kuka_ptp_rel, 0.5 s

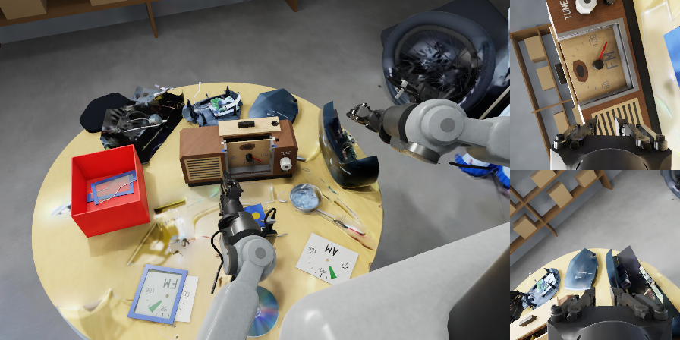R joints -13 21 -28 127 122 13 66, 543 -251 256, 78 -3 -62, -41 -78 -47, 23. L joints 56 -70 9 -99 94 30 24, 570 82 118, 97 -9 -24, -20 31 -93, 28. Camera -6 195 891, 58 -20 -79, -33 -94 0

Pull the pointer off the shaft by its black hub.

R: GRIP(24.4)
L: PTP_REL {A1 -3.02, A2 -10.10, A3 4.78, A4 23.67, A5 21.77, A6 8.07, A7 -17.87}
L: GRIP(28.5)
